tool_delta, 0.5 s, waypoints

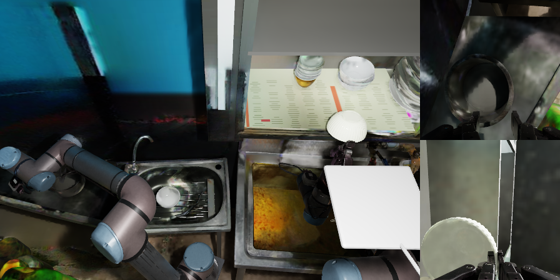R 392 743 532, 18 -92 34, -5 -35 -94, 5. L -724 1153 662, -7 96 27, 22 28 -93, 44. Camera 1340, -2 80 60, 100 2 0

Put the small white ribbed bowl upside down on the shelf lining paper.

R497475493499499500495 L500500500500500500501
